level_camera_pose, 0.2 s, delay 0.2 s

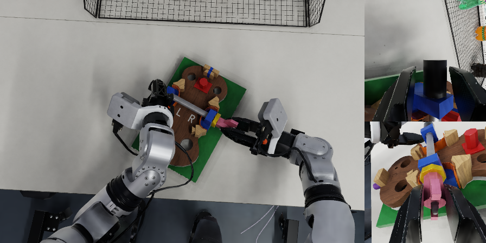R 89 748 166, -89 25 37, 45 40 80, 20. L -54 746 240, -7 61 79, 36 -73 59, 33. Camera 823, 0 97 23, 100 0 0
R522687292411525537545540580020 L486686310493561579536427559033

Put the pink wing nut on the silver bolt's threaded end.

R522687292415527546549506587008 L486686310493560580536427558034
